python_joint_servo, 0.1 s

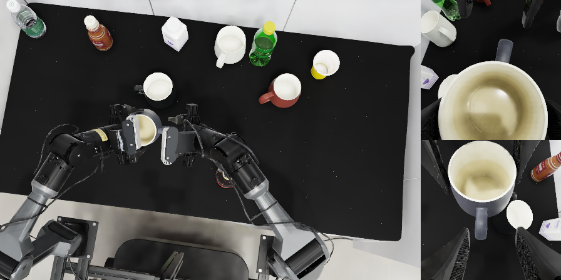R joints 40 91 -91 18 55 -63, 294 19 258, 28 63 -73, 93 2 37, 45. L joints -25 75 -68 -24 52 70, 293 102 221, 38 -54 -75, -92 -20 -33, 89. Camera 122 -86 1299, 15 1 -99, 9 -100 0
right.servo_j([0.701, 1.597, -1.590, 0.313, 0.959, -1.105])
right.gripper.move(0.045)
left.servo_j([-0.430, 1.302, -1.193, -0.418, 0.913, 1.225])
left.gripper.move(0.089)

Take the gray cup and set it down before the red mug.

right.servo_j([0.706, 1.625, -1.487, 0.381, 0.844, -1.129])
right.gripper.move(0.044)
left.servo_j([-0.419, 1.288, -1.208, -0.447, 0.881, 1.238])
left.gripper.move(0.047)
